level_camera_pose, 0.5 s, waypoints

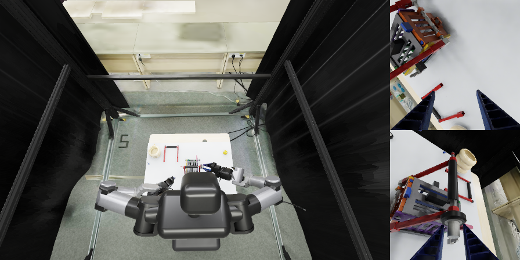R 76 1261 254, -87 40 29, -2 -61 79, 27. L -165 1289 148, 36 86 35, -58 51 -64, 58. Camera 1440, 1 91 42, 100 -1 0
R519815313413540529498439579027 L459822287536586535442551436058

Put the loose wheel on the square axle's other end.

R519815313413540529498438579027 L430842267489597522415502448058
